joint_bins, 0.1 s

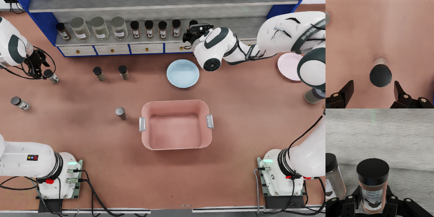R joints 14 33 22 -106 -127 144 133, 675 -134 166, 89 13 -45, 14 -99 0, 43. L joints -2 4 15 -140 -2 144 -74, 469 634 116, 0 -1 -100, 100 -3 0, 72. Camera -88 27 1045, 35 0 -94, -1 -100 -1

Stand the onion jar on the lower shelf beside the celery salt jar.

128 128 128 128 128 128 128 10 128 128 128 128 128 128 128 205
